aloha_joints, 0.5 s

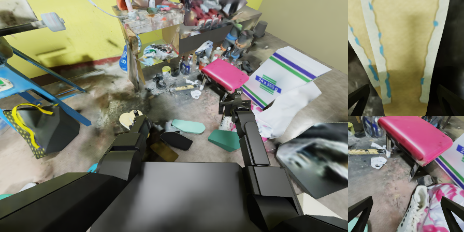R joints -5 9 -1 -86 1 1 34, 605 -279 263, 84 -10 -53, -2 -99 17, 99. L joints 25 2 2 33 8 30 -44, 545 248 38, 13 22 -97, 50 -86 -13, 95. Torso joints 321. Base. Camera 218 25 777, 51 0 -86, 1 -100 0
[0.435, 0.037, 0.034, 0.569, 0.133, 0.522, -0.764, 0.95, -0.089, 0.149, -0.021, -1.503, 0.021, 0.019, 0.585, 0.99, 0.321, 0.000, 0.000, 0.000]

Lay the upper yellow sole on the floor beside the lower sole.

[0.466, 0.037, 0.049, 0.482, 0.150, 0.509, -0.706, 0.96, -0.089, 0.149, -0.021, -1.503, 0.021, 0.019, 0.585, 0.99, 0.321, 0.000, 0.000, -0.001]
